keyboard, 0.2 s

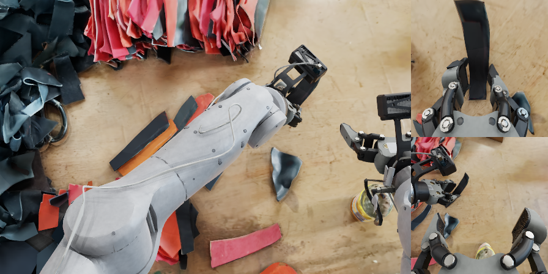R 297 821 260, -10 57 81, 99 2 12, 121. L 177 985 349, 42 83 37, 67 -1 -74, 31. Camera 1025, 0 96 27, 100 0 0

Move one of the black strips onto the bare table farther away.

L> d2 f2 w1 x1
